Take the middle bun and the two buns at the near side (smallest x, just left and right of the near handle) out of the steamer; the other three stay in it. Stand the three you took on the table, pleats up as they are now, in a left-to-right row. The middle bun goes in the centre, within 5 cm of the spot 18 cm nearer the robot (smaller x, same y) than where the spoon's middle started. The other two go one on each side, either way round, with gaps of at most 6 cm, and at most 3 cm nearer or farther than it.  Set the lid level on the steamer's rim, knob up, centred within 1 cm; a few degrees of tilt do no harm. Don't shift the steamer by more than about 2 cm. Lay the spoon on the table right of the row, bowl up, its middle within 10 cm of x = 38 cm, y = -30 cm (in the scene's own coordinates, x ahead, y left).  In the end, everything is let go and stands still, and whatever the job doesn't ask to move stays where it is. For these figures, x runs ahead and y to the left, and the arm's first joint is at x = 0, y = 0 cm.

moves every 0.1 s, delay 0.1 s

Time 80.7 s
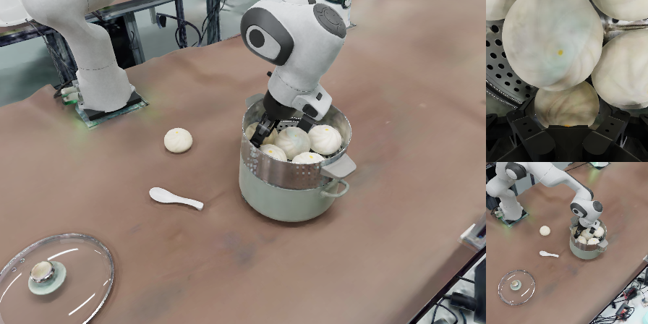C546 R510645405470594515455500411085e437532452

R498499501
R497500502
R497500502
R498500501
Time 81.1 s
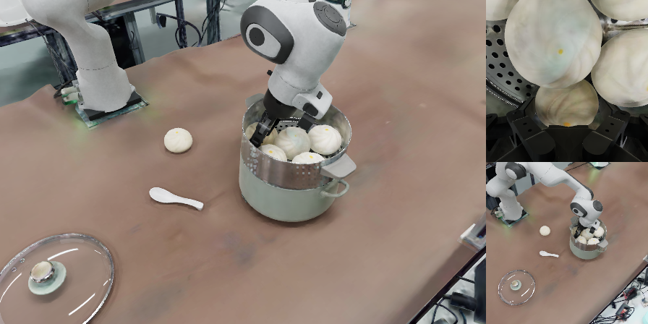C546 R510645405470594515455500411085e437532452

hold
hold
hold
hold
R500500500500500500460
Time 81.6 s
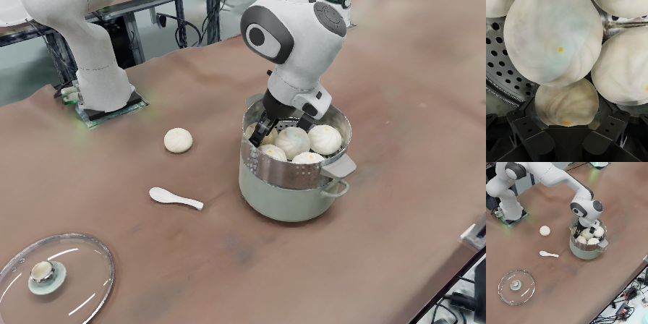C546 R510645406469594515455500411085e437532452

R500500500500500500460
R500500500500500500460
R499501501500500500461
R499493501500500500461
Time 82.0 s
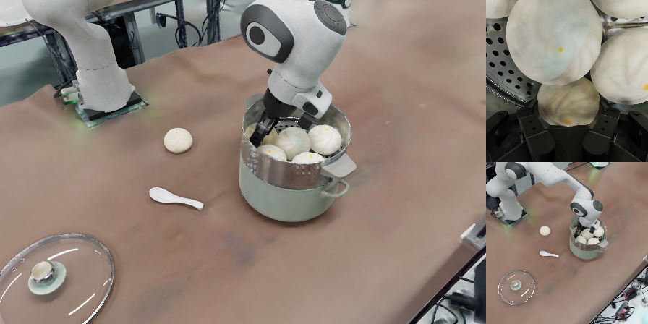C546 R510644405469594515455500411069e437532452

R499485501500500500461
R500472500
R500460500
R501447500
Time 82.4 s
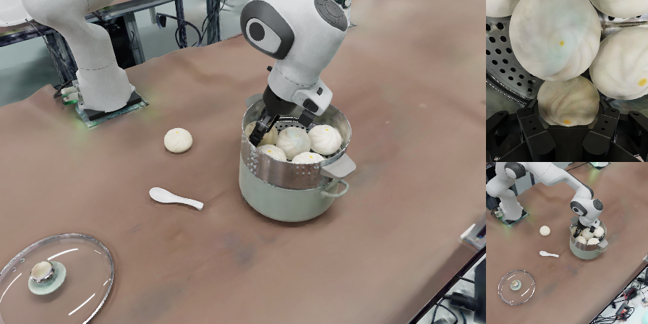C546 R510638405469594515455499411069e435530453

R502438500
R502439500
R502442501
R501462501
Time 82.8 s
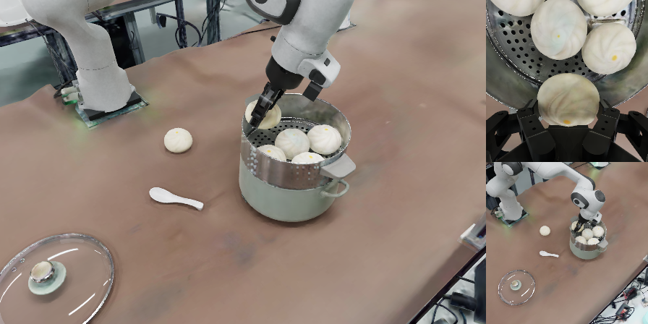C546 R509620405468594514455498411069e432527456

R504481501
R505496501
R505502501503499499490
R505503501503499499490
